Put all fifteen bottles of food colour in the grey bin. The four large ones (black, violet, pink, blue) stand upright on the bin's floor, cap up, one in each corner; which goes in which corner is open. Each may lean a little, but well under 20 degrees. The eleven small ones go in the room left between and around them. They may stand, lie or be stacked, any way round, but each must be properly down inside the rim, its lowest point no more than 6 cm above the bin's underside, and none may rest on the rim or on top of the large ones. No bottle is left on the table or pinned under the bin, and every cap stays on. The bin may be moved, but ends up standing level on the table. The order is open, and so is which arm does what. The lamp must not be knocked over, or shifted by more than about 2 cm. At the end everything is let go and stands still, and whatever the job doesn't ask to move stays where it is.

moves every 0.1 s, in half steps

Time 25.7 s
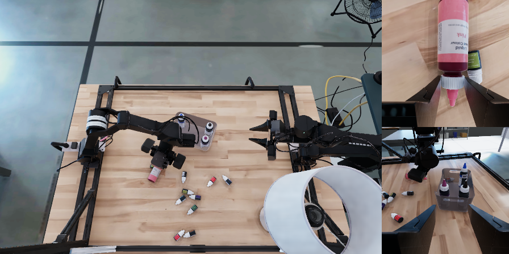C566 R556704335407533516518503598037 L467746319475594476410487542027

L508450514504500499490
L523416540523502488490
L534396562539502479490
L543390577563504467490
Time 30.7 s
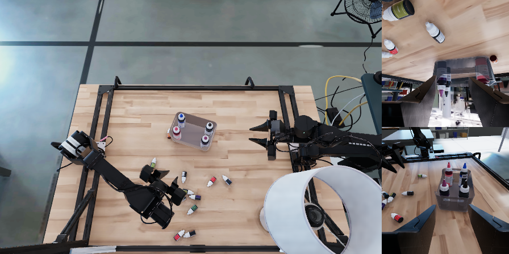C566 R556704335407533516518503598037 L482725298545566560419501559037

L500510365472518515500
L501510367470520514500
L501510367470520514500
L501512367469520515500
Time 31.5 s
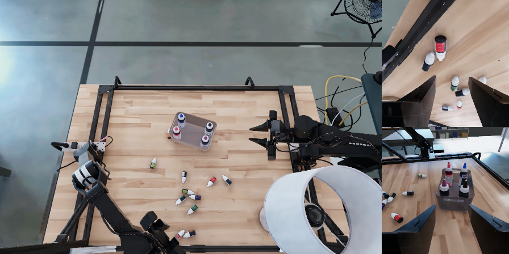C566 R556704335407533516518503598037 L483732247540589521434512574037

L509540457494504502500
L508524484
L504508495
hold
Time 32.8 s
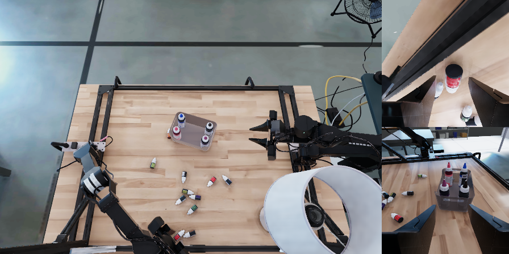C566 R556704335407533516518503598037 L487748245540590519434514574032

L500508500503500500471
L500504500500500500482
L501500502500500500491
L498502501501500502492
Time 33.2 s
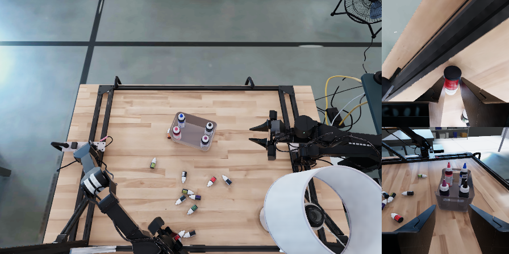C566 R556704335407533516518503598037 L487748245541589520434513574016

L500502500500500500493
L498502501500500500493
hold
hold
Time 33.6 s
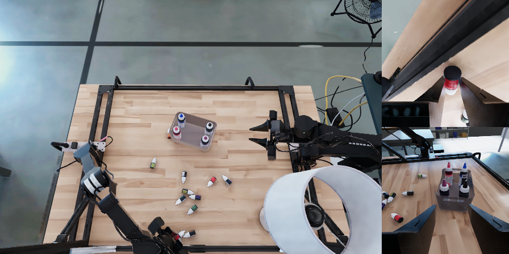C566 R556704335407533516518503598037 L487748245541589520434514574016

hold
L500482514
L499460526498496501490
L507448571490482500490
L515446610483468500490
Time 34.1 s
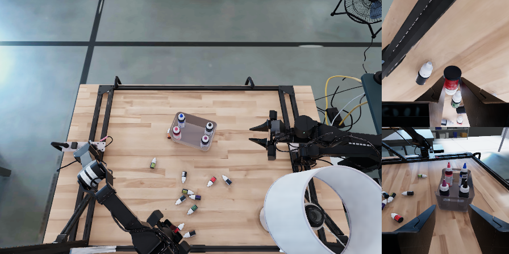C566 R556704335407533516518503598037 L488741254538590520429515568016

L519454634473448500490
L520458635467436502490
L522462637465428503490
L522464637465426503490
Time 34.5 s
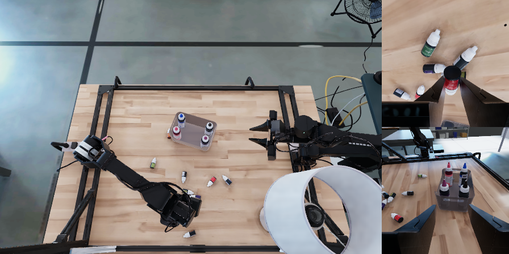C566 R556704335407533516518503598037 L492732282529594515407525526016

L521466640468426503490
L520468638469426505490
L523472639470422507490
L524474637471420508490
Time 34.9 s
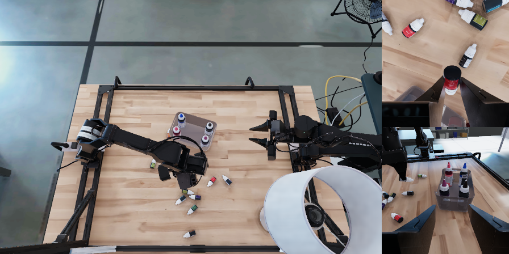C566 R556704335407533516518503598037 L497726310519598508407521469016

L523484636471414511490
L525492635472410513490
L524512620473410514490
L524526603475412513490
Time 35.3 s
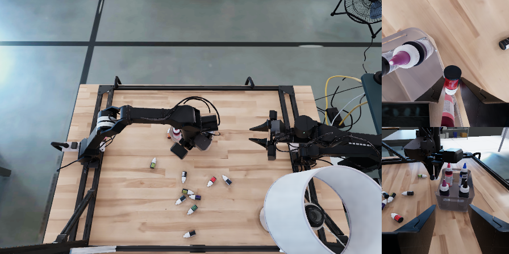C566 R556704335407533516518503598037 L503727336508600499444504417016

L526554575480432510490
L527572555485452506490
L517566527491478501490
L510548510496492498490
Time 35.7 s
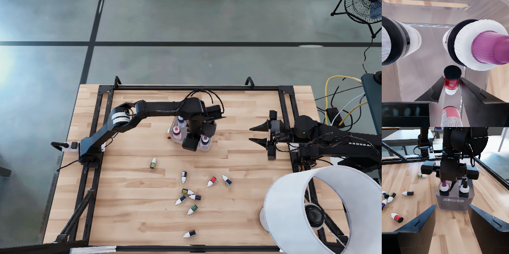C566 R556704335407533516518503598037 L506740345505600492470494405016

L504522502499498498514
L501508502500500500511
L501498502500500500509
hold
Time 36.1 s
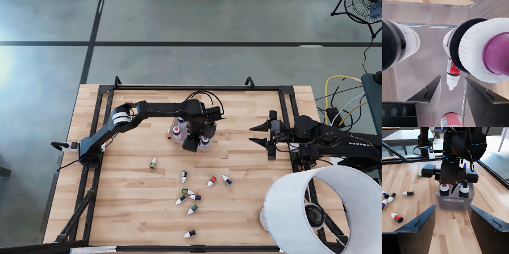C566 R556704335407533516518503598037 L506742345505599492470494405026

hold
hold
L496476501
L488454501502498499500
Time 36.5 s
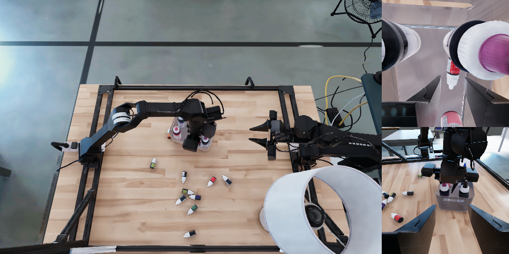C566 R556704335407533516518503598037 L506739345506599492470494405026

L462428512503490488500
L434414520505484479500
L413426526505478469521
L401442524503474463521
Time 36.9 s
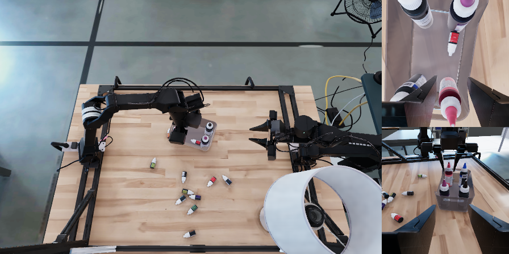C566 R556704335407533516518503598037 L492724349522597496481501402040

L397484524499470461524
L397512524497470461513
L419544521498474470508
L445558522499478474500
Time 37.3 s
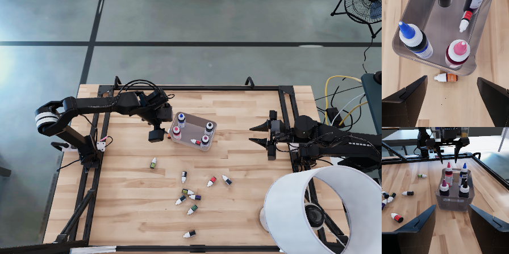C566 R556704335407533516518503598037 L473727353545589502501502400059

L476562515500486486500
L495558511500494493500
L504534502
L501512502
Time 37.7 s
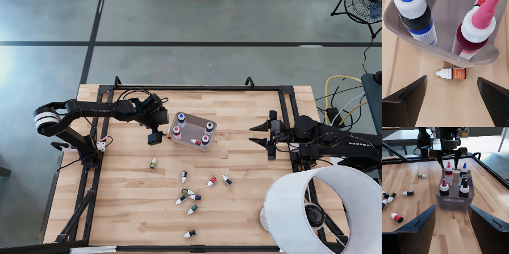C566 R556704335407533516518503598037 L472736355549587504506501400059

hold
hold
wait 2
L504518499
L512532499
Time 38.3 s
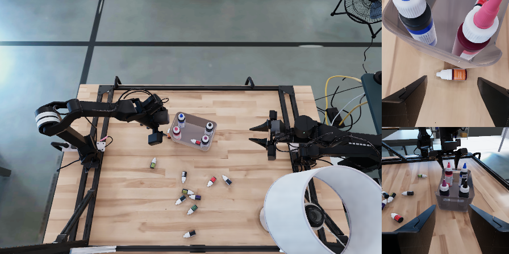C566 R556704335407533516518503598037 L472738355549587504506501400059

L514546500498498501500
L516552501
L512544499
L507530500
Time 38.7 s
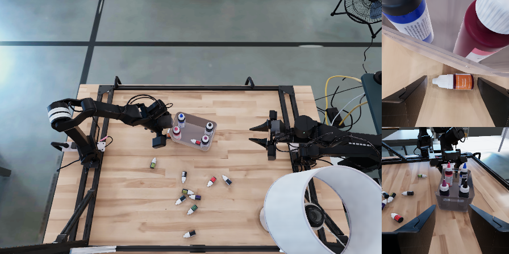C566 R556704335407533516518503598037 L475747355549587504506501400059

L506516501500500500476
L500508500500500500476
L500502500500498500485
L500502500500500500488
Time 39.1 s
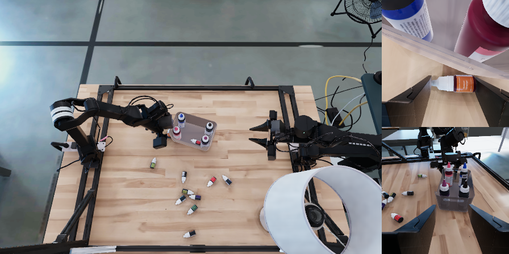C566 R556704335407533516518503598037 L475748355549587504507501400048

L500502500500500500488
L500500500500500500488
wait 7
L496482501
L491464501
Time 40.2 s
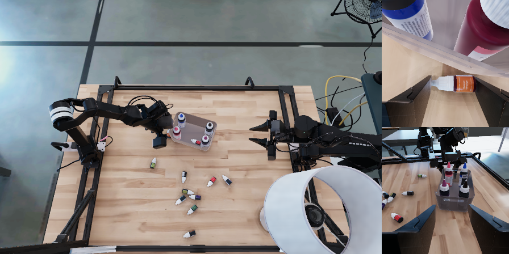C566 R556704335407533516518503598037 L475747355549587504507500400048

L490442503500502503490
L486430505500504503490
L489418505499508506490
L493412505500510507490
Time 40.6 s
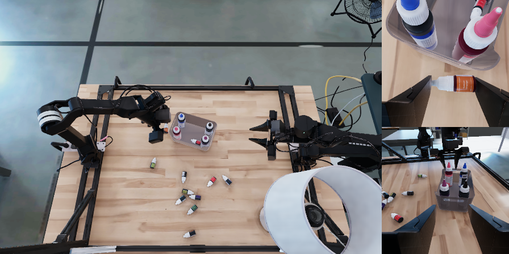C566 R556704335407533516518503598037 L473733356546589501504500400048

L519396499504514512490
L539388497507518517490
L564416493510518517490
L576450493512516516490
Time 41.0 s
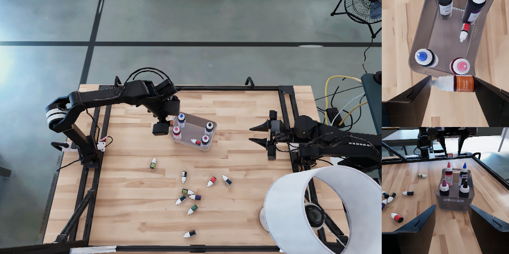C566 R556704335407533516518503598037 L482715355536593501491504400048

L590502495513514515490
L597536495516514516490
L592576498518512514490
L588592499519512513490
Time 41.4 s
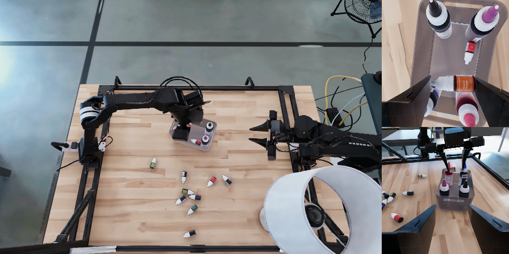C566 R556704335407533516518503598037 L501725354526596508481513403048

L567592501514506510490
L550582498508504504490
L527558500
L514540502
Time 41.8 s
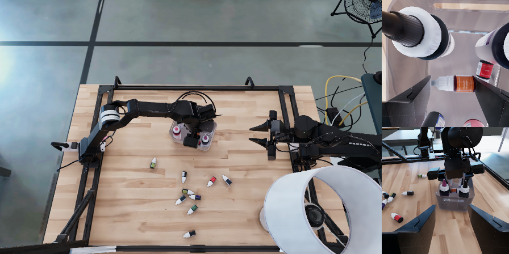C566 R556704335407533516518503598037 L509741354523597512477517404048

L504518502502500499514
L500508500501498502509
L500500500500500500506
hold
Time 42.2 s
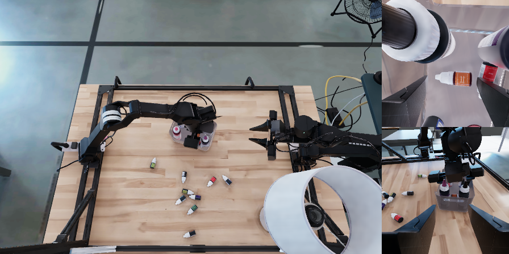C566 R556704335407533516518503598037 L509743354523597513478518404057

hold
hold
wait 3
L496478491
L492456481498502501500
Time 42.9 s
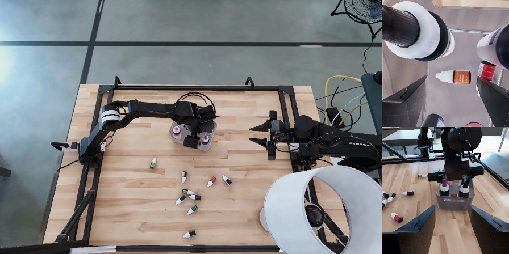C566 R556704335407533516518503598037 L509740353523597513477518404057

L484440450497510502500
L474436423493516505500
L470450393489528505500
L471462381489538505500
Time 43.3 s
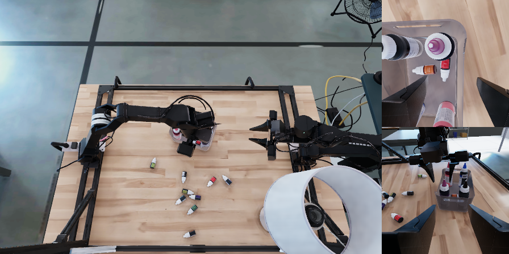C566 R556704335407533516518503598037 L505728337521598504463512408057

L476478370489542505500
L479488367491542504500
L485494368490540503500
L485498368490538500500
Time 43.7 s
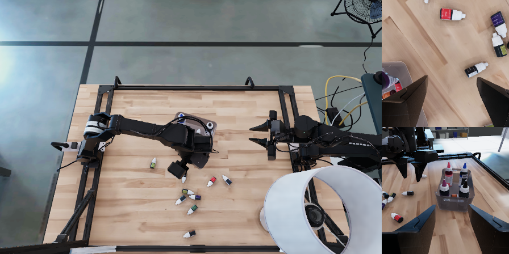C566 R556704335407533516518503598037 L501726310518598492438505422057

L489500368490538500500
L492506368490538500500
L493506367490538497500
L492508368489538495500
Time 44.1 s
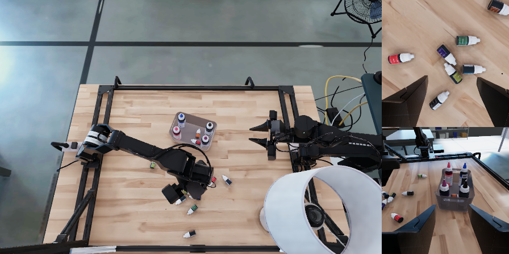C566 R556704335407533516518503598037 L499726284516597480420501441057

L496510367489538495500
L496514367489540495500
L497518372491532494500
L498522376494524495500
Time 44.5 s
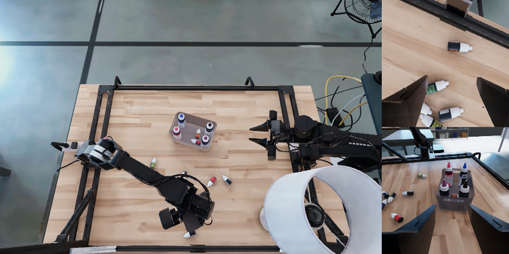C566 R556704335407533516518503598037 L498730258513595470407501462057

L499536412496512498500
L502542447
L502528479
L501510492
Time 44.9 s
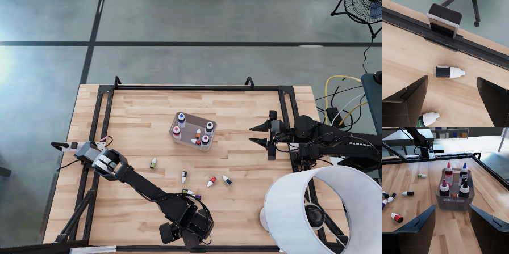C566 R556704335407533516518503598037 L498736248512594469406501465057

hold
hold
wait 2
L502516499500502500500
L502534496
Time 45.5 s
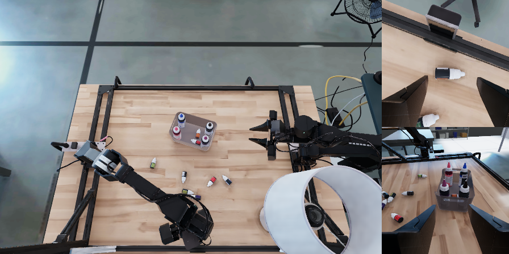C566 R556704335407533516518503598037 L498738248513594469406501465057

L507548495500504500500
L506554491
L504542492
L502530496
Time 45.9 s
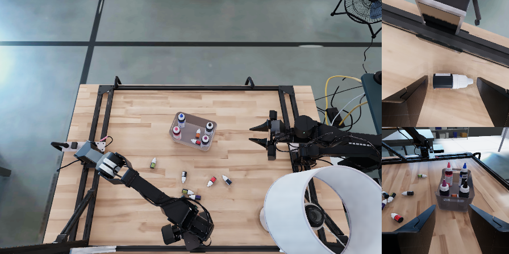C566 R556704335407533516518503598037 L499747246512594468405501468057

L502514499500500500478
L501508502500500500478
L501504502500500500487
L500504500501500502487
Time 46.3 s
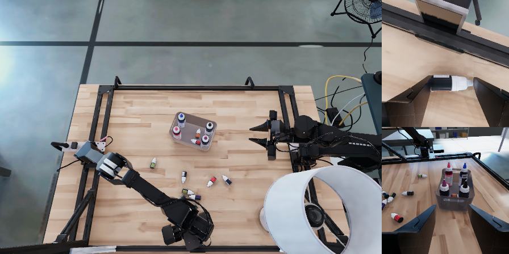C566 R556704335407533516518503598037 L499748246512594468405501468049

L498502501501500502487
hold
hold
hold
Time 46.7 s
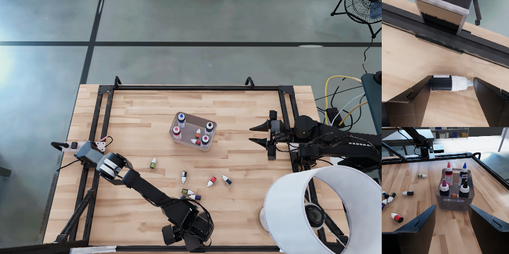C566 R556704335407533516518503598037 L499748246512594468405501468049

hold
L499484513
L500464527
L500454572501492504490
L504452608502486506490
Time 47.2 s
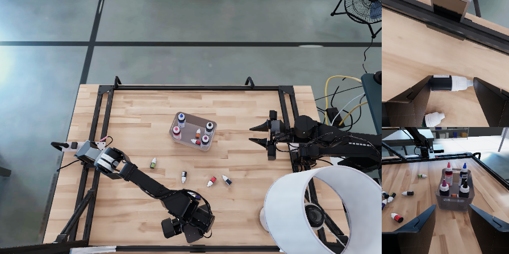C566 R556704335407533516518503598037 L499742256511595469407499465049

L503462631504478509490
L505468634505472511490
L503470635505470514490
L503470635505468514490
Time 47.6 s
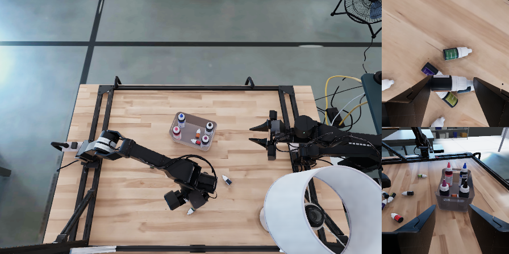C566 R556704335407533516518503598037 L500735283508596475415493447049

L504474640507468510490
L504474637507470510490
L503478638507470510490
L504480637507468510490
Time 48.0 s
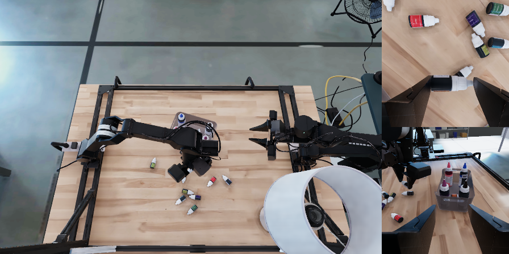C566 R556704335407533516518503598037 L501730310506598481430490429049

L501486639509466509490
L501488639510464507490
L500504638512462506490
L499518636513460508490
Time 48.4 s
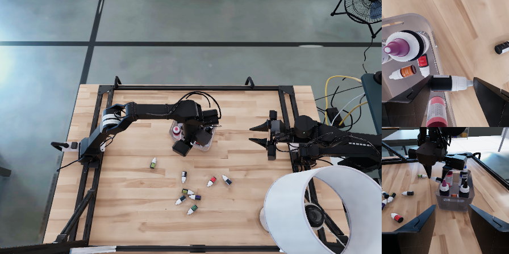C566 R556704335407533516518503598037 L501730338504599489450493413049

L497544606512470503490
L493560579510482500490
L496556540504492499490
L500542517
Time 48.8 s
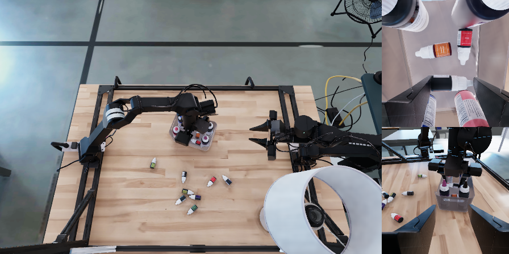C566 R556704335407533516518503598037 L500740352504600495462497408049

L501520504502500499514
L502508499502500499508
L503500500500500497506
hold
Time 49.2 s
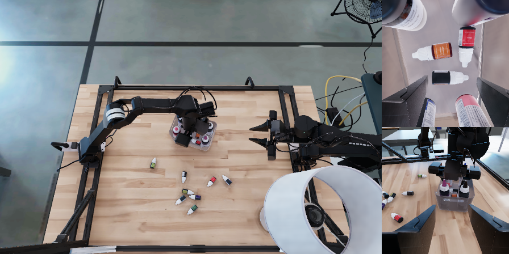C566 R556704335407533516518503598037 L500743352504600496461498408057

hold
L503496500
hold
hold
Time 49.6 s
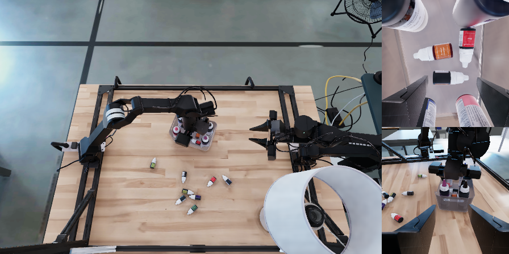C566 R556704335407533516518503598037 L500742352505600496461498408057

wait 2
L499486498
L498472497
L498458484498494501500
L499452474498490501500
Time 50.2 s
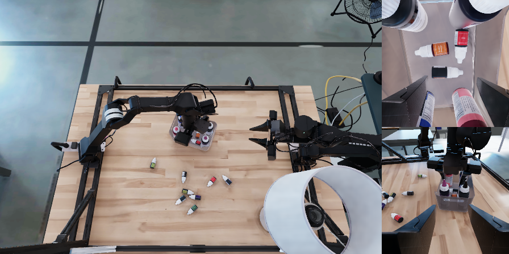C566 R556704335407533516518503598037 L499736350504600495463497407057

L497454455498482501500
L495460442500474500500
L490470414502458499494
L485478393502446496494
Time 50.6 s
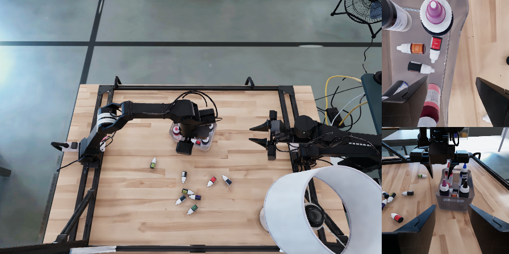C566 R556704335407533516518503598037 L498729336505600497485498401054

L482488378502442496488
L482494375502442496491
L481500374502444496488
L481504374503446493492
